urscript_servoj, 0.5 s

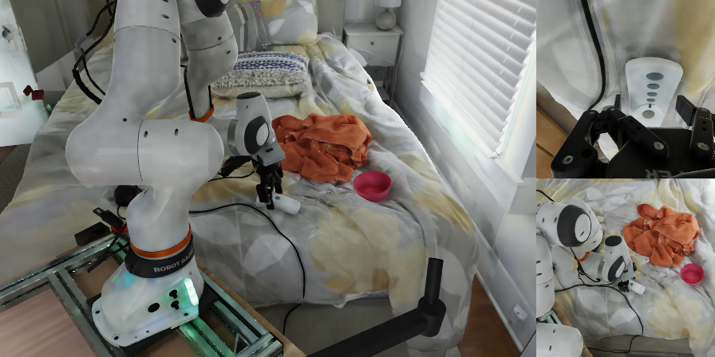R joints 49 38 -21 -137 6 176 89, 461 173 34, 15 -15 -98, 88 47 6, 75. Camera -284 -615 825, 56 62 -55, 74 -67 0
servoj([0.8604, 0.6690, -0.3713, -2.3874, 0.0981, 3.0647, 1.5501])
rq_move(38)

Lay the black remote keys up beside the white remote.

servoj([0.9765, 0.5070, -0.4830, -2.4563, 0.0674, 2.9771, 1.4898])
rq_move(37)
